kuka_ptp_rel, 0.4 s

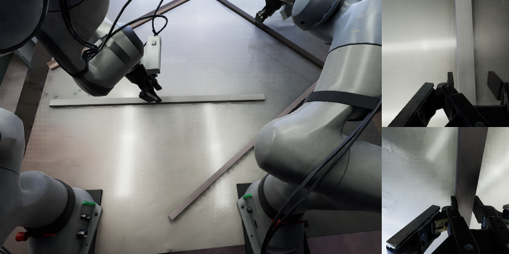R joints -23 66 19 -59 -3 134 -54, 816 -420 21, 24 20 -95, -63 78 0, 27. L joints -81 16 51 -147 -77 148 -53, 385 40 50, 1 -42 -91, -100 0 -1, 51. Camera -124 -38 706, 49 -4 -87, -5 -100 2

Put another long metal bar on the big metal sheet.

R: PTP_REL {A1 -0.15, A2 0.03, A3 0.20, A4 -0.09, A5 -0.06, A6 0.26, A7 -0.08}
R: GRIP(51.8)
L: PTP_REL {A1 3.10, A2 3.26, A3 -3.45, A4 1.17, A5 -4.24, A6 -0.76, A7 3.43}
L: GRIP(51.3)
